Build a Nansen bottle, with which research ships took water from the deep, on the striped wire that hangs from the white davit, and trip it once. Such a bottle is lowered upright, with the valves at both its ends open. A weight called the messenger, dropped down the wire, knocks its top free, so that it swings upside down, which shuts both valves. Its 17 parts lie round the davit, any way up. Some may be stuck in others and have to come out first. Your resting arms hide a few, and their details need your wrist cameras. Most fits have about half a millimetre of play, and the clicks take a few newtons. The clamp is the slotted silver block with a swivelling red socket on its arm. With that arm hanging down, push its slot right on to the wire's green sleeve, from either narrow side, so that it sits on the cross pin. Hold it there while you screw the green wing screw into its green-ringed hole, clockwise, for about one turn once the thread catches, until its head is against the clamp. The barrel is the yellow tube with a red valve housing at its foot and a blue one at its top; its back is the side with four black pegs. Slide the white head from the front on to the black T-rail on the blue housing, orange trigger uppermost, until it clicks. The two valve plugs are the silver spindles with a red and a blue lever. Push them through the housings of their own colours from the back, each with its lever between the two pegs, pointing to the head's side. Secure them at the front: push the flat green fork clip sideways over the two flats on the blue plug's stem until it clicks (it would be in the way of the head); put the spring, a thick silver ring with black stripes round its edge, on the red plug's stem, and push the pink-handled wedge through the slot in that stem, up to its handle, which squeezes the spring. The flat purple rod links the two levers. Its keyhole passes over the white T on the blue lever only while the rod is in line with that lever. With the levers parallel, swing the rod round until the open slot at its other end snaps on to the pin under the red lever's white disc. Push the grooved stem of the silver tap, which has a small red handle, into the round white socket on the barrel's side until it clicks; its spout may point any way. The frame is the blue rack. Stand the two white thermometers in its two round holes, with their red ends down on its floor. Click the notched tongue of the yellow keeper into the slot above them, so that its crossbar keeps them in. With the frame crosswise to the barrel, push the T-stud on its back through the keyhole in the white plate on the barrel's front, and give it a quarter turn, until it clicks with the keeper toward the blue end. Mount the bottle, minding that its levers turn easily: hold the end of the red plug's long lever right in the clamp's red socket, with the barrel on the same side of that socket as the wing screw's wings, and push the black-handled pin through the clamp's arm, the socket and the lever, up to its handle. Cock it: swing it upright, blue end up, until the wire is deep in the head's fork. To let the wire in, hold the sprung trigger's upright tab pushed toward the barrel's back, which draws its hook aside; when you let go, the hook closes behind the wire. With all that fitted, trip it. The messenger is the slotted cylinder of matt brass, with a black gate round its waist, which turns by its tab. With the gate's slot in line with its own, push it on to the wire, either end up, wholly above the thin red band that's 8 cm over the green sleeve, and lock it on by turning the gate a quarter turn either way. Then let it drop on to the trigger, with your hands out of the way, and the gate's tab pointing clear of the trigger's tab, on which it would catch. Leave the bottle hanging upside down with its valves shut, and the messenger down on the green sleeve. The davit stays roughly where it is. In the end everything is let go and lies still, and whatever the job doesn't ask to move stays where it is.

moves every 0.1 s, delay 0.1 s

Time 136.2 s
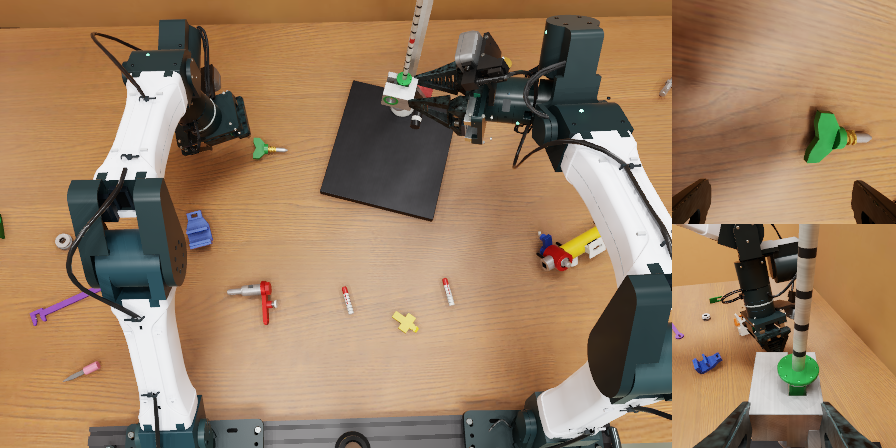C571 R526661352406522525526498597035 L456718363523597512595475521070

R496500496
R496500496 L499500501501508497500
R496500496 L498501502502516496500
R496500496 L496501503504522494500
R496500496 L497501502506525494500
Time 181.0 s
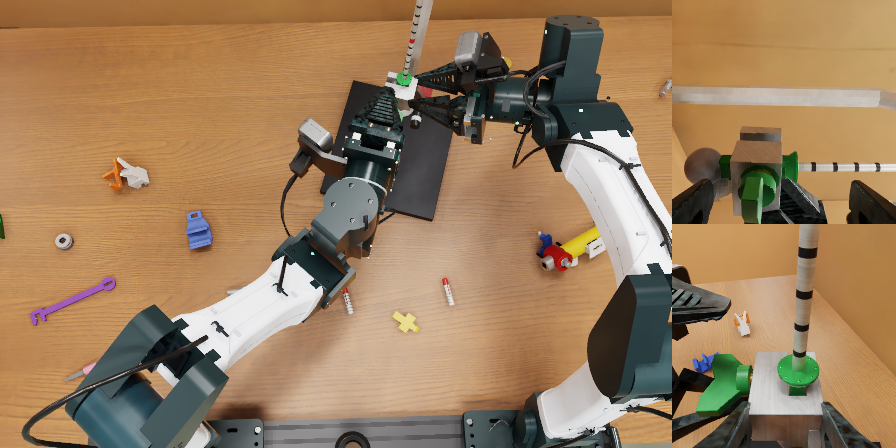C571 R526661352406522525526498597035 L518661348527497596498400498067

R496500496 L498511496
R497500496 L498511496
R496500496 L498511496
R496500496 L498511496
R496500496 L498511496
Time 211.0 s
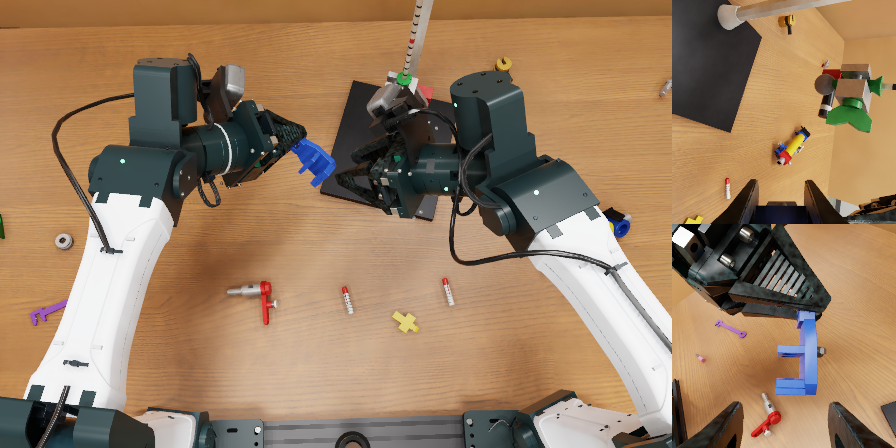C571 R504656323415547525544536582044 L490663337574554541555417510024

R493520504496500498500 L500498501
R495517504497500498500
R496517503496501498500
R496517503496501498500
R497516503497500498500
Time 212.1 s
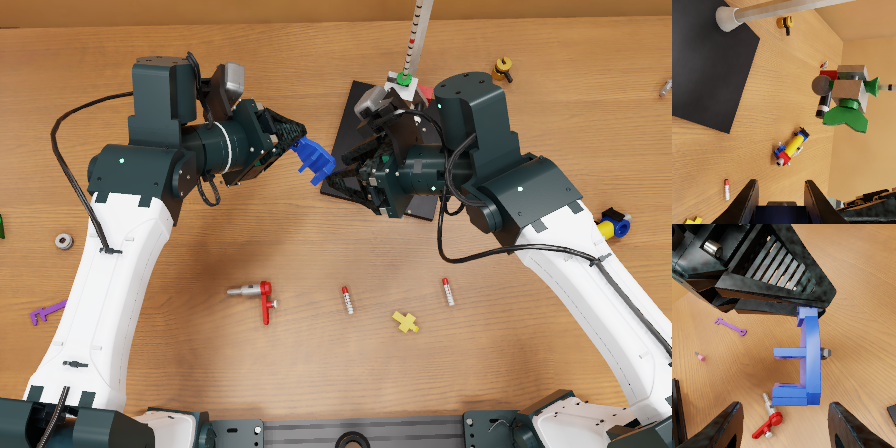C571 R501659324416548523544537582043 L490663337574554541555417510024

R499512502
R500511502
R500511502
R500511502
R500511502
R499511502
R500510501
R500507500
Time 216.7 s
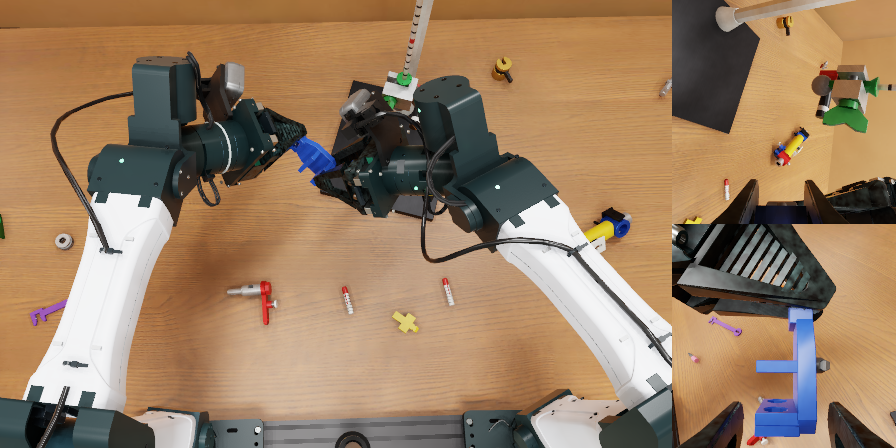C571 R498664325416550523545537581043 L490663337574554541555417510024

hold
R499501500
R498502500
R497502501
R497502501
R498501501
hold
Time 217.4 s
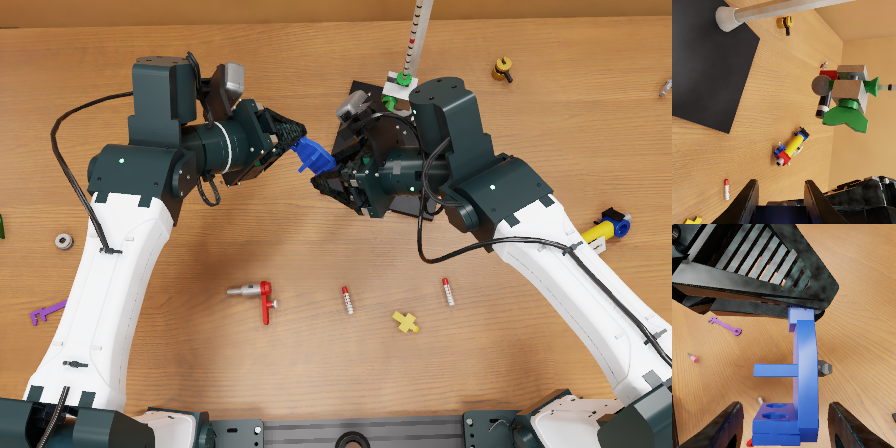C571 R496665325416550523545538581043 L490663337574554541555417510024

hold
hold
R500499500500500500460
R500499500500500500460
R500499501500500500477
R500499501500500500477
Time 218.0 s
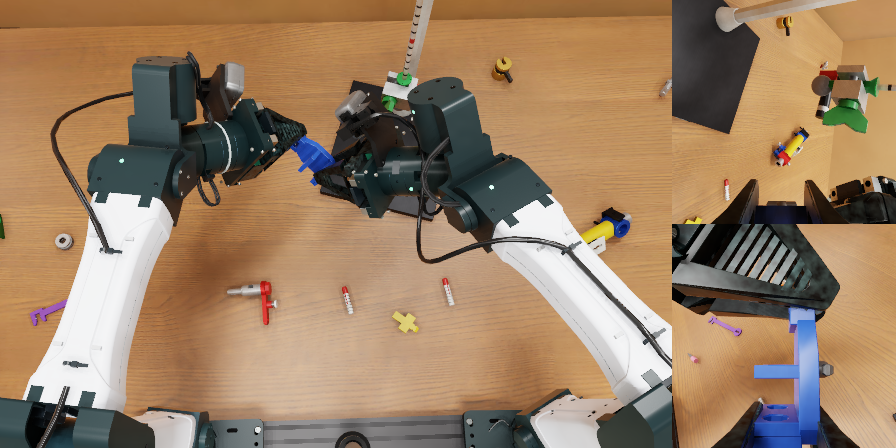C571 R496665325416550523545538581024 L490663337574554541555417510024

R500499501500500500477
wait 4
L500500500500500500524
L500500500500500500524
L500500499500500500518
R500495499
R500494499
R500494499
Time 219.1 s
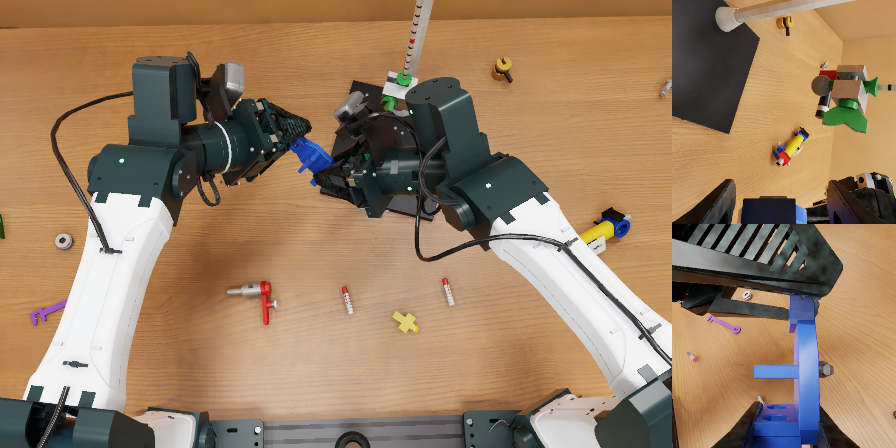C571 R496666326417551523545538581024 L490663337574554541555417510046

R500494500
R500494499
R500494499
R500494499
R500494500
R500494499
R500494499
R500494499
R500494499 L496498504
R500494499 L492497508500499501500
R500494499 L491495508
R500494499 L489497509
R500495499 L486499510
R500495499 L485498510
R509492498502500501490 L485499509
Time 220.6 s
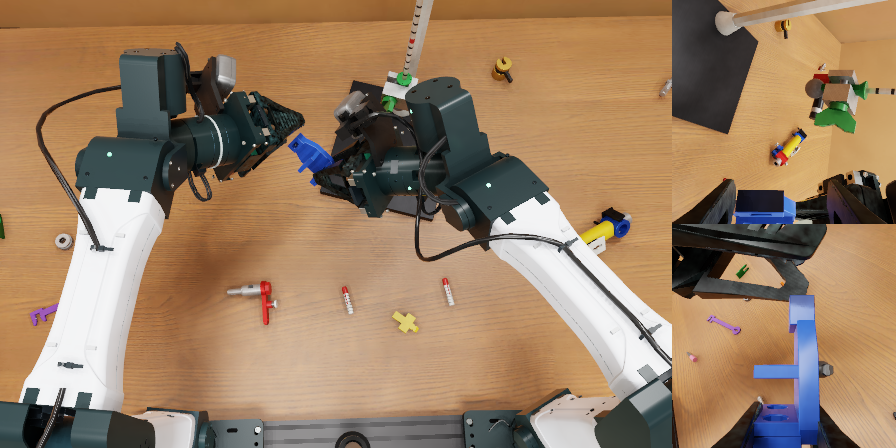C571 R496666326417550523545538581024 L487659338573554542555417511046

R517488497503501501490 L486501507501502501500
R525485499506501501490 L490512496500504502500
R532486503508502500490 L493521486499507504500
R530491505510502501490 L500531476499510506500
R526494505512501502490 L504537471500512507500
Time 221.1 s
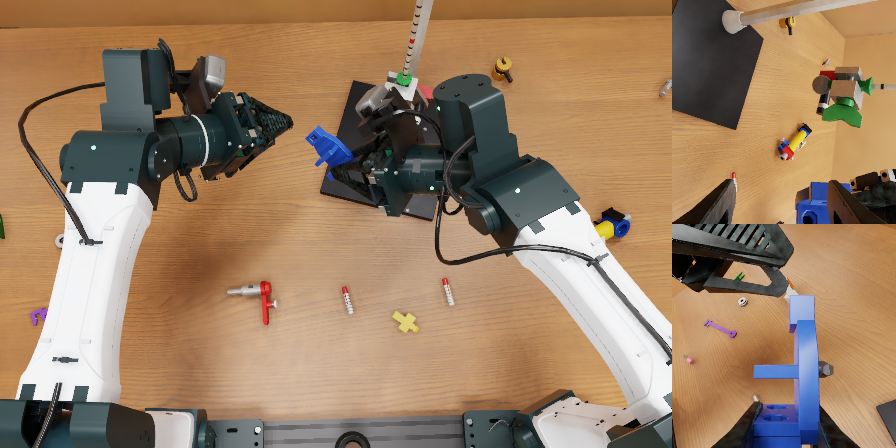C571 R504659326417548530548533581024 L485663335574556537558419509046

R520498502510500502490 L506530474501511507500
R515502501509500502490 L506530472501512507494
R510504501508500503490 L506533469502512507494
R509505501507500504490 L505537466501513507500
R508507500504500503490 L504528476501510506500
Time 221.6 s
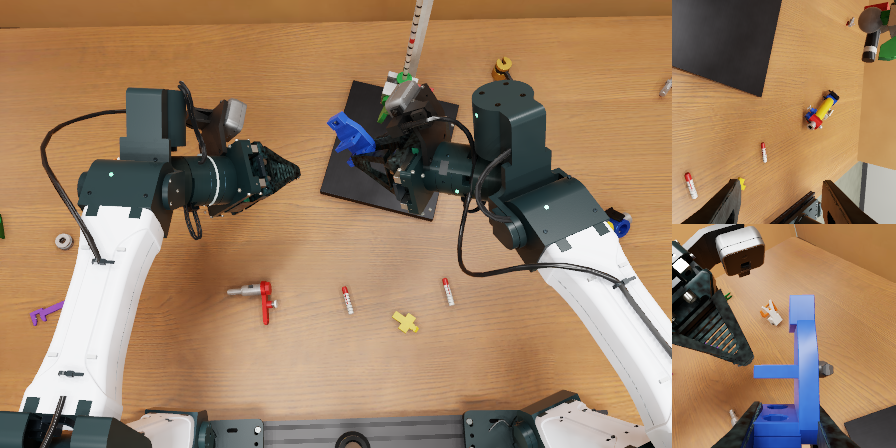C571 R508655328416538538548522585024 L487673323575561527563423500041

R503508497504499504490 L503528476501510506500
R499507495506498506490 L502531471501511506500
R496507493507497506490 L502536465501512507500
R497509492502498504490 L501528474501509506500
R498509491502498505490 L501527473501510506500
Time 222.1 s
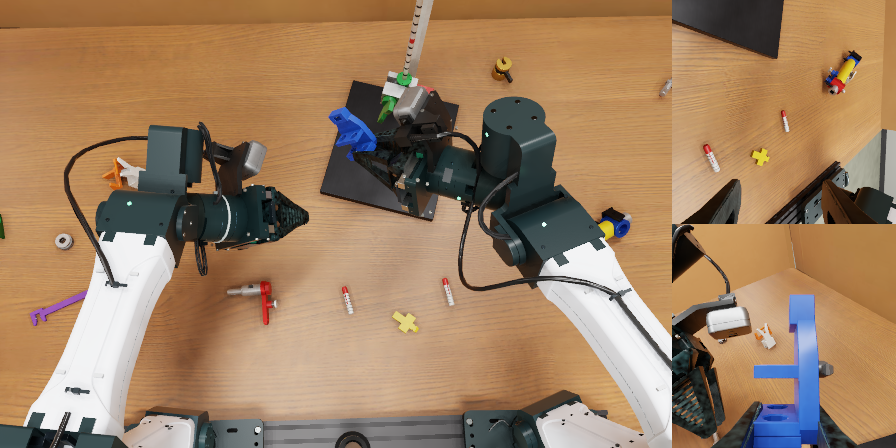C571 R508654328413527542547515587024 L489682312575564517566426490041

R498507490504498506490 L500530470501511506500
R498506489505498507490 L500536464500513506500
R498509490501498504490 L499528473500510505500
R499509490501498504490 L498527472500510505500
R499507491503499505490 L498529468500511505500
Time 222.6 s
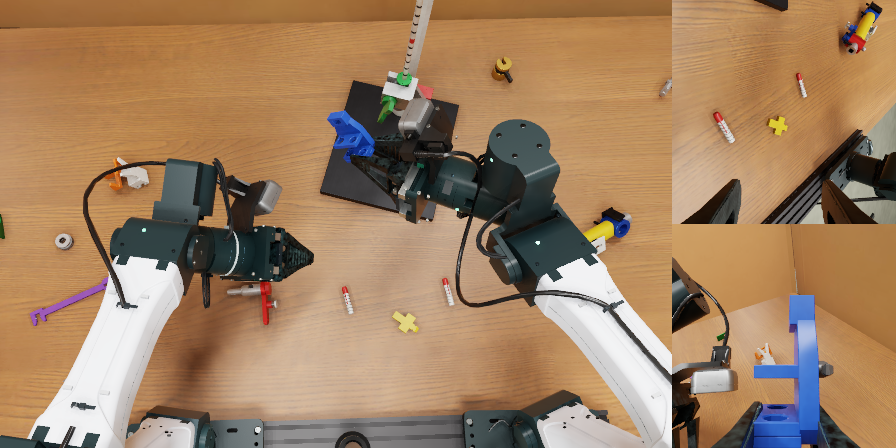C571 R507652327411515543545509589024 L490690302574566509567428481041

R499505489505500507490 L498534461500513506500
R499508491502500504490 L497527471500510505500
R498507491500501504490 L496527471501511505500
R497503492502502505490 L496528468501513506500
R497501492502503506490 L496530466501513506500
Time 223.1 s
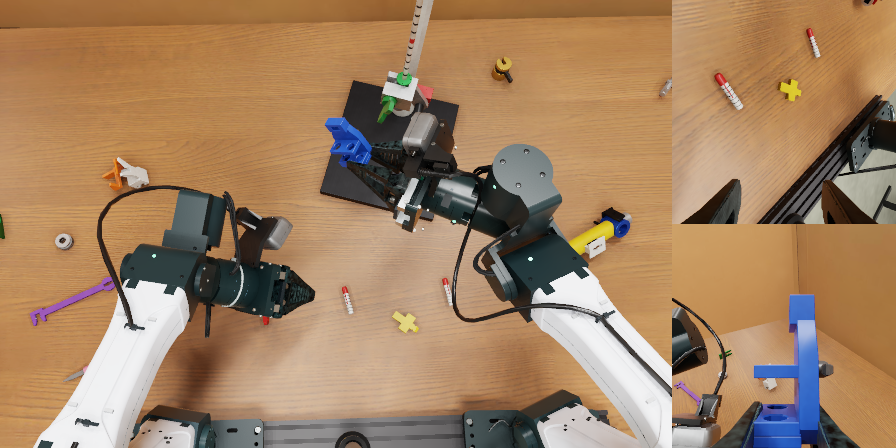C571 R506649323410502543543504590024 L490699290572569499566431471041

R497501494501504505490 L495528470502515507500
R497502497499505505490 L495525474503515507500
R498503498499505504490 L495523477504514507500
R500506500498505503490 L495519482502510506500
R501505501498504502490 L495515488503510507500
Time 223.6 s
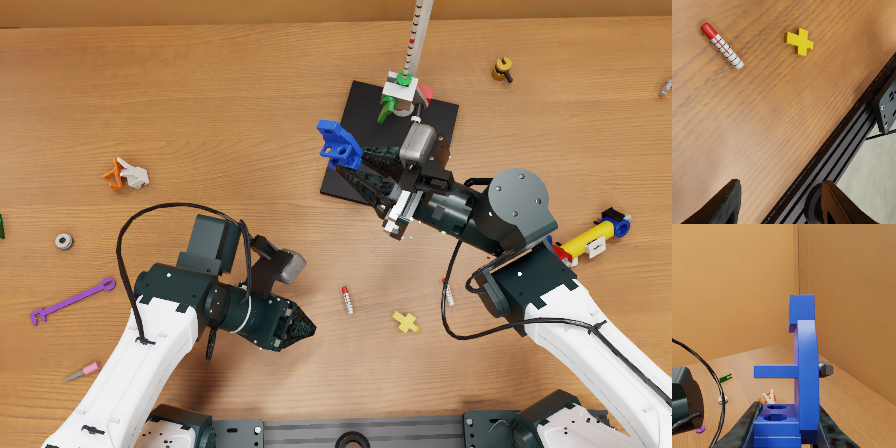C571 R503645321411494545545502589024 L490706281568573491563436457041

R500503502498504502490 L496514492504510507500
R500501502499504502490 L497513494504511507500
R499498502500503502490 L496513495503510507500
R500499502500503501490 L496512496502507506500
R501503502 L496511496504509507500
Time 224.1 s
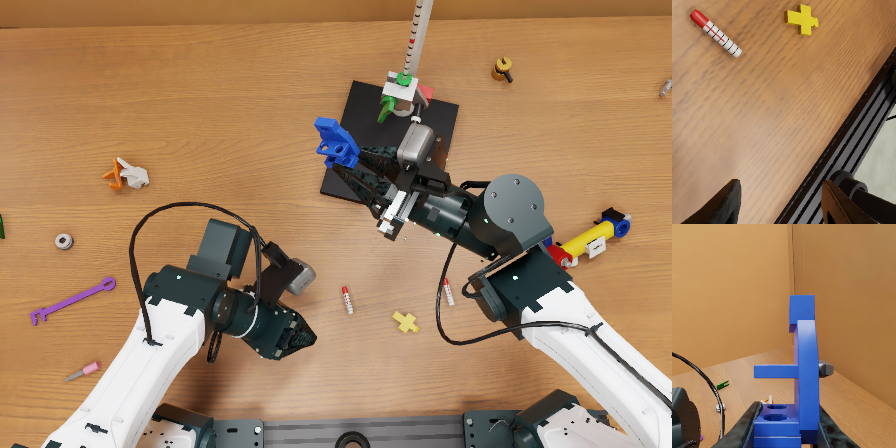C571 R502644321412493547547504588024 L490708280563576488561441447041

R502506502499502500490 L496512495505512509500
R502508501 L496514495506514509500
R502509501 L495511498504510508500
R502509501 L495508500502506506500
R502509501 L496505501501503504500
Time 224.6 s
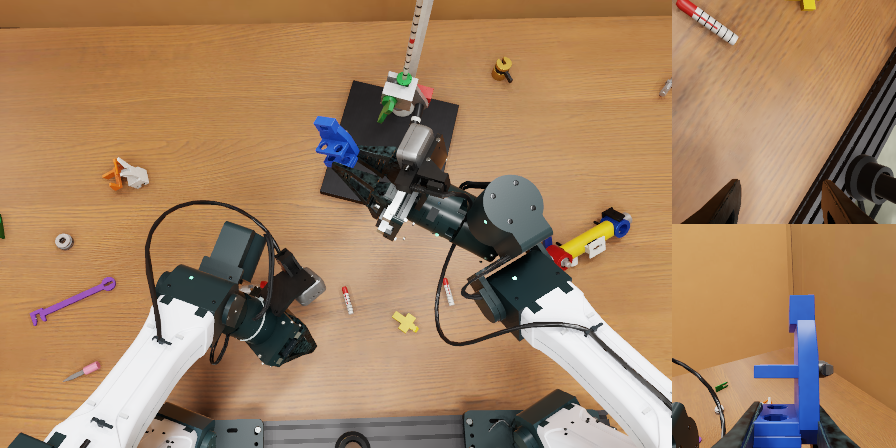C571 R502644321412492547547503588024 L490710278557581486557448436041

R502510501497502499490 L497504501501502503500
R502510501497502499490 L498504501500502503500
R502509501 L498504500500501503500
R502508500 L497503500500501503500
R502508500 L497503500
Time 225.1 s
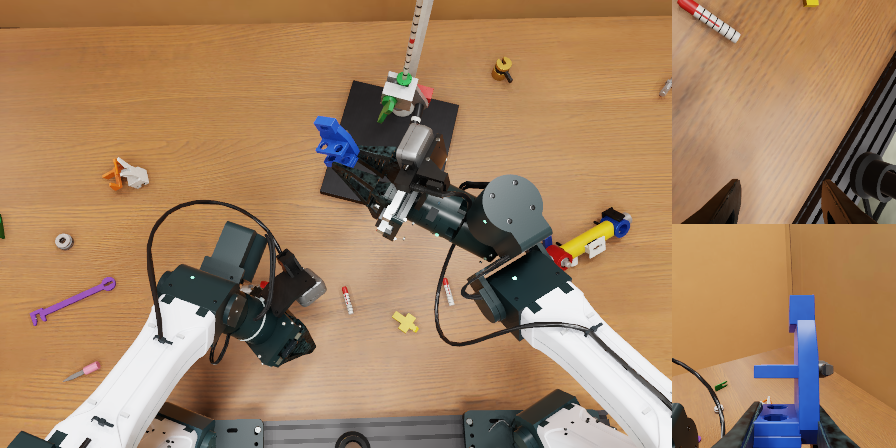C571 R502644321412493548547504588024 L490711278556581486557449436041

R502508500 L497503501
R502508500 L498503501
R502508500 L498503500
R501508500 L497503500
R501509500 L497503501
R501509500 L497503501
R501509500 L498503501
R501509500 L497503501
R501509500 L497503501
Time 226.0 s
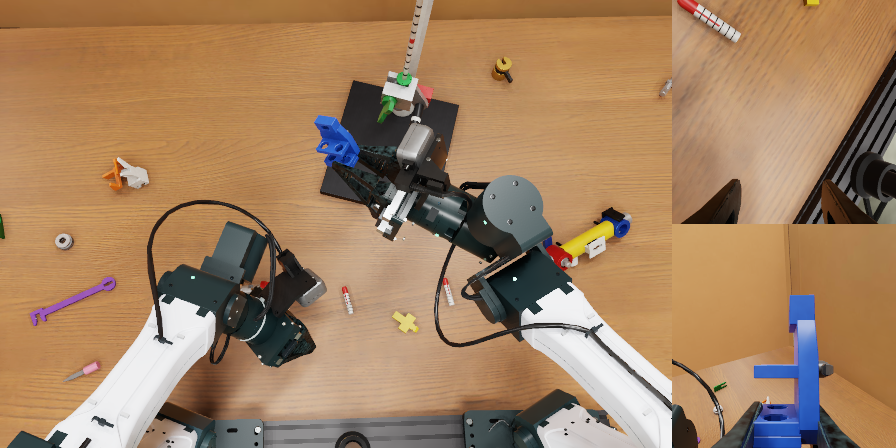C571 R502644321413493548548504588024 L490711278556582486557449436041

R501507500 L497503500
R501505500 L497503501
R501502500 L497503501
R501502500 L497503501
L497503501
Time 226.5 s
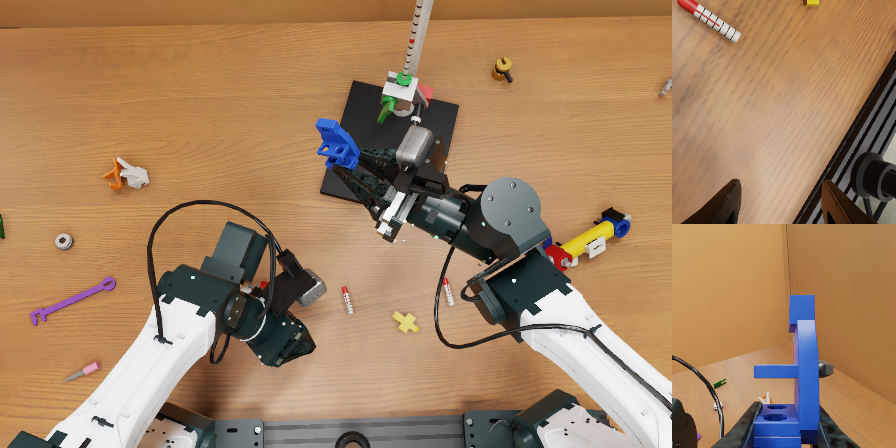C571 R503646321413494549548505587024 L490711278556582486557449436041

L497503501
L498503501
L499502501
R500496501501500501490 L501502504504507503500
R500490501503500502490 L503503507509514506500
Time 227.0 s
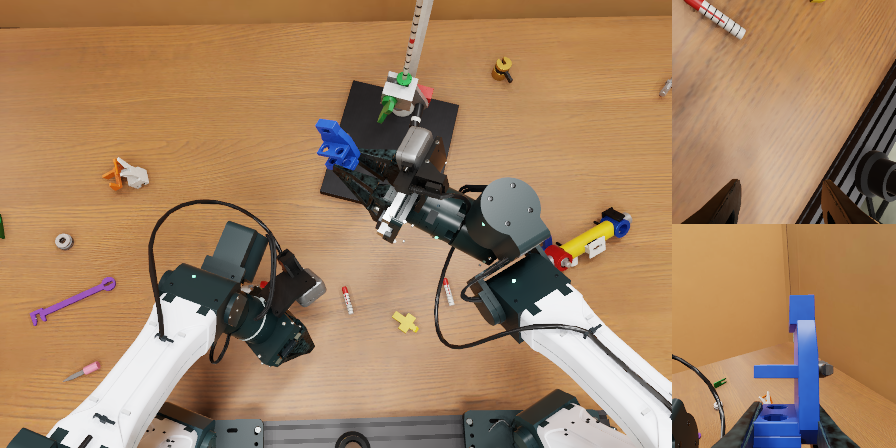C571 R503646321413494549548505587024 L489712279554583485557451434041

R500491501 L503506505511519508500
R500493501 L501508503512521509500
R500495501501500501490 L499509502512521510500
R500497501 L499509503513522510500
R500498501 L499508504513522510500
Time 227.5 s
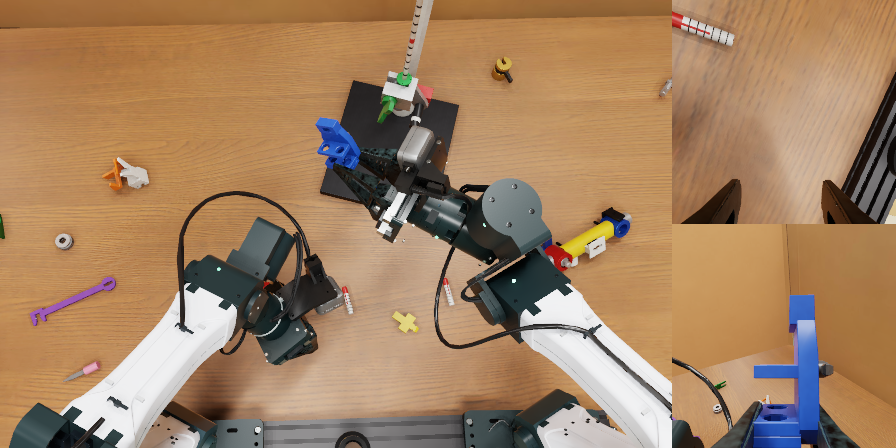C571 R503645321413492549548505587024 L491714279541590484541467415041

L499508505513522510500
R500499501 L499507505512522510500
R500500501500500500490 L499507505512522510500
L500506505512522510500
R500501501 L500506505512522510500
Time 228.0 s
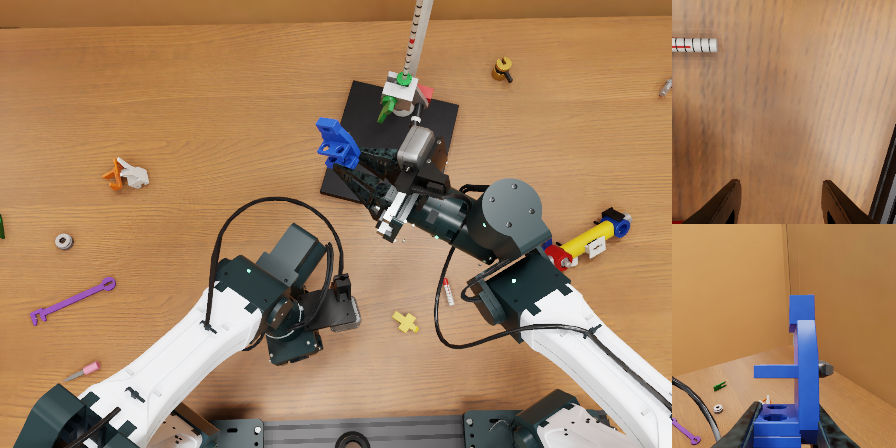C571 R503645321413492549548505587024 L492716280525596488517483403041

L501505506512523510500
L501505507511523510500
R500502501 L501504508511523510500
R500502501 L501503507511523510500
L502502507511523510500
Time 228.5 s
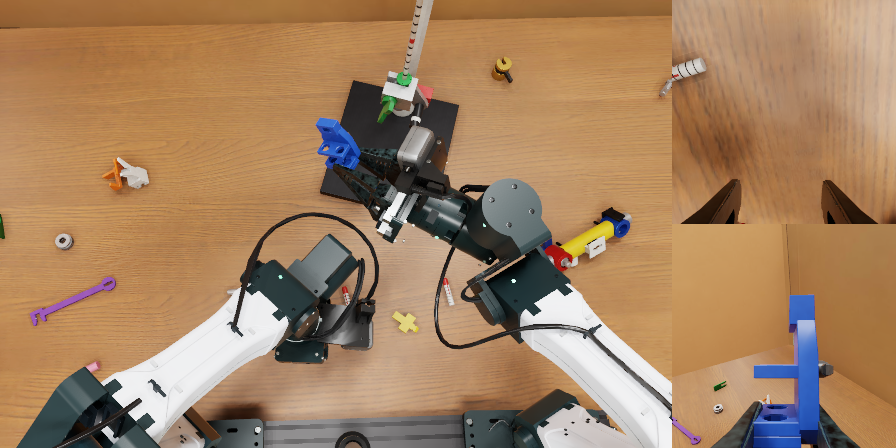C571 R503646321413493549548505587024 L493717281512599495488496401041

L502502507511523510500
R500501501 L503502507511523510500
L503501507511523510500
R500502501 L504500508511522510500
R500502501 L505500508511522511500
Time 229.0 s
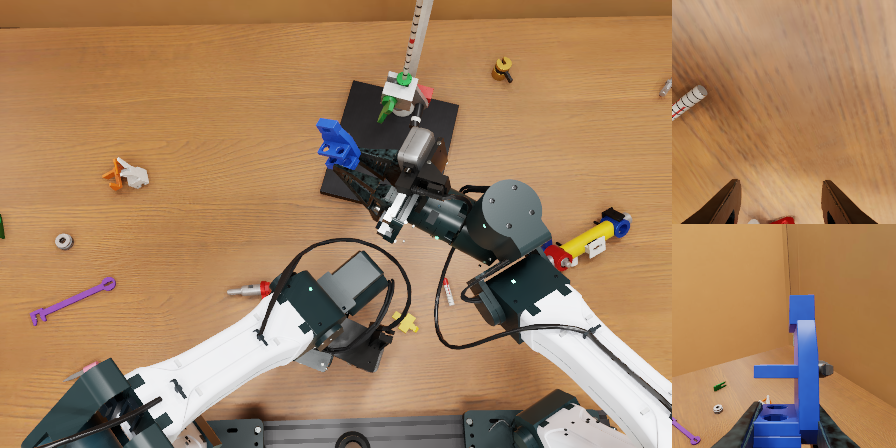C571 R503646321413492549548505587024 L496718282501600505458505409041

R500502501499500499490 L506499508511523511500
R500502501 L506499508511523511500
R500502501 L506498508512523511500
L507497507512522511500
L509497507512522511500
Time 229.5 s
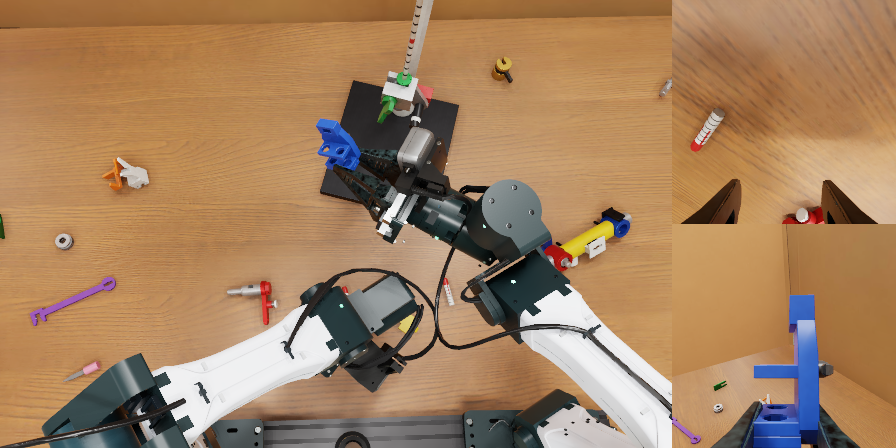C571 R503646321413492549548505587024 L500717283492598519432509427041

L510496507512522511500
L510496507512522512500
L511495507512522512500
L511494507512522511500
L511495506512521511500
